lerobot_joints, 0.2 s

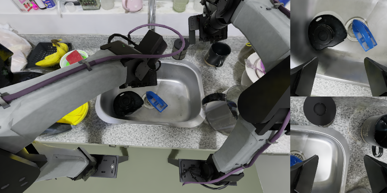R joints 3 118 113 -47 3 -7, 516 -219 338, 62 -2 -78, 10 -99 11, 86. L joints -37 94 76 -48 -26 -40, 321 57 292, 55 14 -82, 17 -98 -5, 87. Camera 55 3 715, 43 4 -90, 5 -100 -2
{"right_j1.pos": 2.8, "right_j2.pos": 117.6, "right_j3.pos": 112.8, "right_j4.pos": -46.7, "right_j5.pos": 3.0, "right_j6.pos": -6.6, "right_grip.pos": 99, "left_j1.pos": -37.0, "left_j2.pos": 94.3, "left_j3.pos": 75.9, "left_j4.pos": -48.1, "left_j5.pos": -26.0, "left_j6.pos": -40.1, "left_grip.pos": 100}

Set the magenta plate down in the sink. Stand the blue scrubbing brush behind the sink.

{"right_j1.pos": -1.2, "right_j2.pos": 111.8, "right_j3.pos": 118.0, "right_j4.pos": -63.1, "right_j5.pos": 12.5, "right_j6.pos": -15.2, "right_grip.pos": 100, "left_j1.pos": -44.6, "left_j2.pos": 112.7, "left_j3.pos": 84.2, "left_j4.pos": -51.3, "left_j5.pos": -41.4, "left_j6.pos": -73.1, "left_grip.pos": 100}
